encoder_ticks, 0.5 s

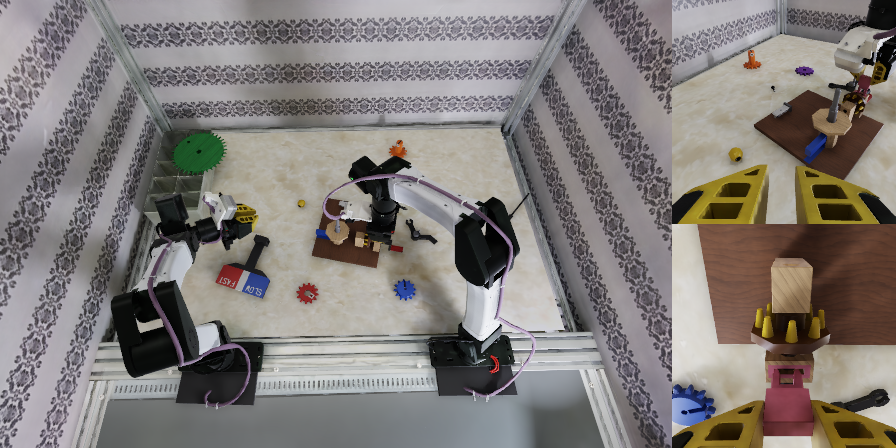R joints 37 110 90 -71 1 -41, 289 -97 100, 0 -2 -100, 97 -22 0, 21. L joints 18 73 35 -6 73 42, 295 221 185, 46 -86 -21, -88 -47 1, 12. Camera -177 22 957, 50 0 -87, -2 -100 -1
2469,3299,3067,1246,2059,1581,21,2254,2882,2450,1979,2880,2525,12

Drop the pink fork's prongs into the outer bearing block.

2463,3300,3044,1276,2058,1575,10,2254,2882,2450,1979,2880,2525,11
